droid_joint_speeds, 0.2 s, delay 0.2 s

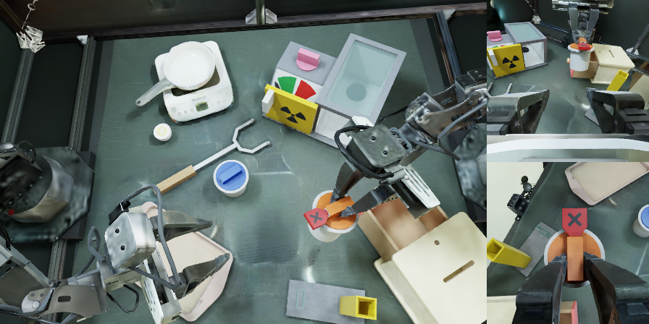R joints 1 -21 40 42 34 -51, -94 -103 212, -39 61 -68, 88 46 -10, 15. L joints -46 -4 33 76 60 -120, -142 82 222, 34 -85 -41, -89 -43 15, 48. Camera -222 9 732, 36 5 -93, -3 -100 -7

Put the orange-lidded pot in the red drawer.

[0.23, -0.67, 0.25, -0.60, 0.60, 0.58, 1.00, -0.01, 0.00, 0.00, -0.01, 0.01, 0.00, 0.22]
